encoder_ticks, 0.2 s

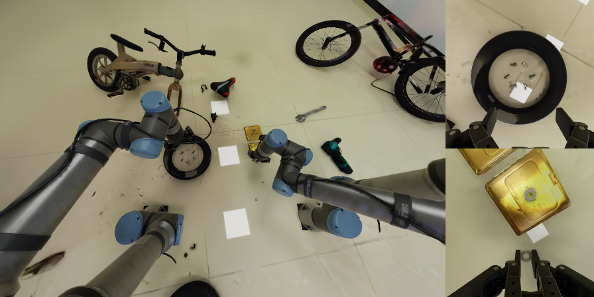R joints -30 -95 -127 -47 91 84, 325 -141 58, 0 -1 -100, -41 -91 1, 19. L joints -96 -78 -118 -76 90 -43, 365 276 203, 0 0 -100, 59 -80 0, 88. Camera 105 87 807, 37 -3 -93, -1 -100 3
1711,969,601,1509,3086,3006,19,955,1164,704,1186,3067,1563,88

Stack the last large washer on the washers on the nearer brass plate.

1611,937,638,1501,3087,2858,0,955,1164,704,1186,3067,1563,88
